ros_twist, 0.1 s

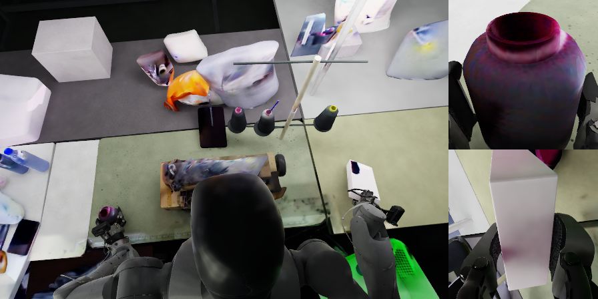R 220 -571 216, 47 -48 -74, -66 37 -65, 42. L 288 544 52, 90 42 -9, 42 -91 3, 89. Camera 46 8 1277, 38 -3 -92, -10 -100 -1

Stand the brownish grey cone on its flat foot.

right_twist: {linear: {x: 0.034, y: -0.001, z: -0.016}, angular: {x: -0.31, y: -0.55, z: 0.27}}
right_gripper: {position: 0.000}
left_twist: {linear: {x: 0.000, y: 0.000, z: 0.000}, angular: {x: 0.00, y: 0.00, z: 0.00}}
left_gripper: {position: 0.116}
